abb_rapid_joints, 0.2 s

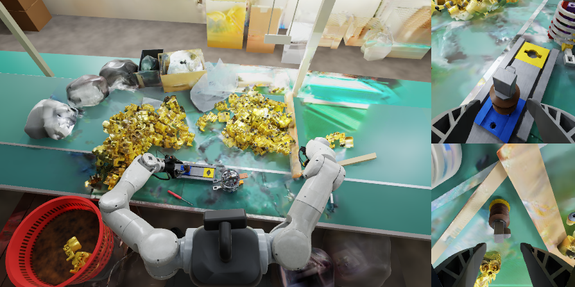R joints 20 -55 -93 -58 -1 -23 8, 526 -549 133, 32 -26 -91, 62 78 0, 44. L joints 20 -39 10 -63 -53 0 -46, 516 200 91, 24 -67 -70, -94 -34 0, 55. Camera -119 31 1310, 54 -2 -84, -5 -100 -1
T_ROB_R: MoveAbsJ [19.9,-54.5,-93.2,-57.5,-0.6,-23.0,7.9], vmax, fine, tool0;
T_ROB_R: g_MoveTo 43.5;
T_ROB_L: MoveAbsJ [20.0,-39.5,9.5,-62.8,-53.1,-0.2,-46.3], vmax, fine, tool0;
T_ROB_L: g_MoveTo 55.3;

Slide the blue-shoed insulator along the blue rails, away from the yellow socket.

T_ROB_R: g_MoveTo 44.9;
T_ROB_L: MoveAbsJ [20.8,-40.7,9.7,-62.4,-53.1,0.3,-44.6], vmax, fine, tool0;
T_ROB_L: g_MoveTo 57.1;
